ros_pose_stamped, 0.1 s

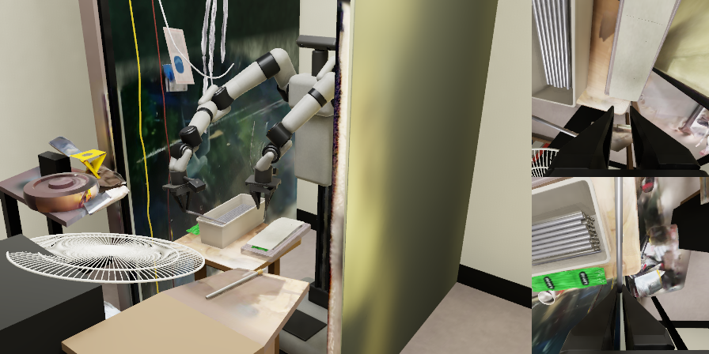R 552 -125 122, -2 15 -99, 100 -3 -3, 7. L 427 112 157, 0 -4 -100, -41 91 -4, 24. Camera 1645 1198 853, -71 -62 -34, -66 75 0
right_pose: {position: {x: 0.5525, y: -0.1246, z: 0.1222}, orientation: {x: -0.716, y: -0.694, z: -0.046, w: 0.063}}
right_gripper: {position: 0.0072}
left_pose: {position: {x: 0.4266, y: 0.1120, z: 0.1572}, orientation: {x: 0.210, y: -0.977, z: 0.020, w: 0.006}}
left_gripper: {position: 0.0237}

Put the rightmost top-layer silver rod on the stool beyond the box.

right_pose: {position: {x: 0.5411, y: -0.1286, z: 0.1373}, orientation: {x: -0.710, y: -0.691, z: -0.092, w: 0.098}}
right_gripper: {position: 0.0000}
left_pose: {position: {x: 0.4344, y: 0.1048, z: 0.1813}, orientation: {x: 0.282, y: -0.957, z: 0.063, w: 0.012}}
left_gripper: {position: 0.0280}
